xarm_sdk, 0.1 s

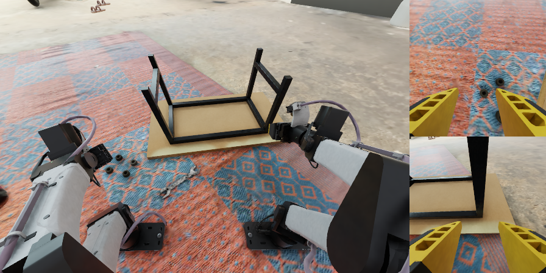R 329 -289 132, 87 12 -47, 13 -99 -2, 59. L 206 380 99, 54 46 -70, 66 -75 1, 60. Camera -83 3 546, 66 -1 -75, -1 -100 0
right.set_servo_cartesian([328.9, -288.7, 132.1, -177.3, -61.7, 4.9])
right.set_gripper_position(534)
left.set_servo_cartesian([205.6, 379.5, 99.3, 179.3, -45.5, 41.5])
left.set_gripper_position(542)

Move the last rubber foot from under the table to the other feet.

right.set_servo_cartesian([330.7, -288.6, 138.0, -178.6, -62.8, 6.2])
right.set_gripper_position(540)
left.set_servo_cartesian([205.6, 379.5, 99.1, 179.4, -45.5, 41.5])
